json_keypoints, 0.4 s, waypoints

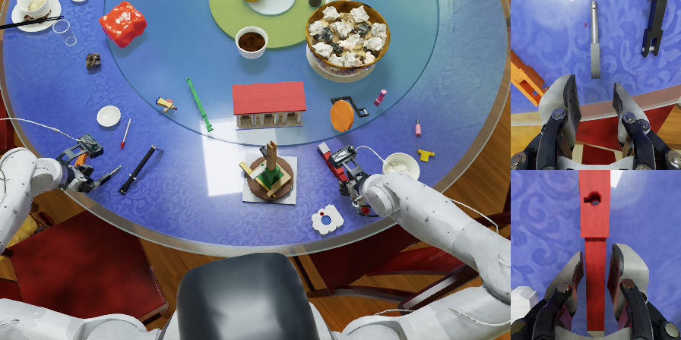R 453 -273 14, 43 26 -86, 51 -86 0, 25. L 440 456 52, 25 -24 -94, -67 -75 1, 34. Camera 58 -22 1139, 36 1 -93, 1 -100 -1
{"right": {"points": [401.2, -304.2, 118.0, 441.7, -253.9, 14.4, 465.0, -292.9, 14.5]}, "left": {"points": [409.6, 485.4, 164.5, 421.7, 436.0, 52.5, 457.9, 476.5, 51.7]}}

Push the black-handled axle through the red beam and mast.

{"right": {"points": [401.2, -304.1, 117.9, 448.3, -264.7, 14.3, 458.5, -281.9, 14.4]}, "left": {"points": [411.5, 483.6, 157.6, 423.6, 433.7, 45.7, 460.4, 475.0, 45.0]}}
